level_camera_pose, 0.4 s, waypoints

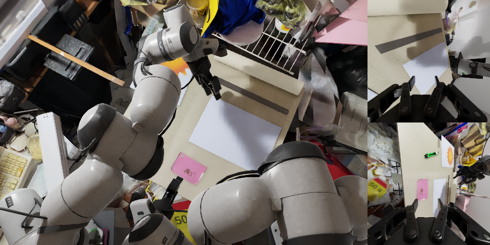R -24 1090 140, 35 64 68, 29 -77 58, 61. L 111 1102 478, 41 75 -52, 46 -67 -58, 60. Camera 1207, 0 95 32, 100 0 0
R494773285535564568529423558061 L528776370541575448546433442060

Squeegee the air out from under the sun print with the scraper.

done
